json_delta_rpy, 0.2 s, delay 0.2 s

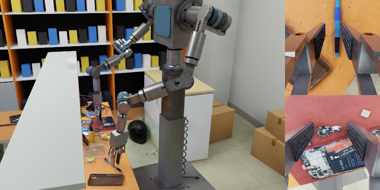R 451 -240 23, -1 0 -100, -45 -89 1, 52. L 496 330 41, 8 -24 -97, -94 -35 1, 24. Base. Camera 809 1511 863, -34 -87 -34, -93 37 0

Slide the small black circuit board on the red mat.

{"right": {"position": {"x": 0.2, "y": 0.0, "z": -2.4}, "grip": 0.57}}
